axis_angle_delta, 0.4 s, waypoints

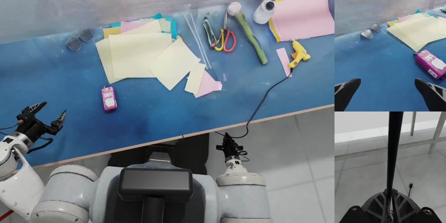R 168 -377 -243, 84 4 -55, 0 -100 -7, 4. L 243 416 133, 73 -29 -62, -36 -93 1, 82. Camera 143 -10 929, 13 -2 -99, 2 -100 3

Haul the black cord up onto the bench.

right position: -2.2 -0.1 10.2; rotation: -0.14 -0.13 0.98 8.4; gripper: 0.0
left position: 0.3 -1.9 0.1
